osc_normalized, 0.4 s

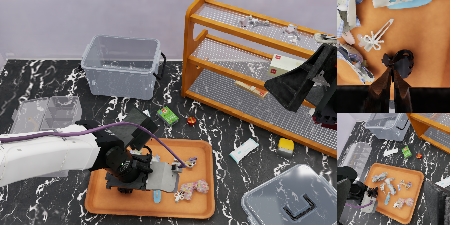R 261 -205 362, 88 43 -21, 28 -82 -49, 92. L 264 98 44, 22 -22 -95, -95 16 -26, 3. Camera -115 -3 734, 65 0 -76, 1 -100 0

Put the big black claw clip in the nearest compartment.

[0.000, 0.000, 0.000, 0.000, 0.000, 0.000, -1.00, -0.007, 0.072, 0.349, -0.043, -0.004, 0.129, 1.00]
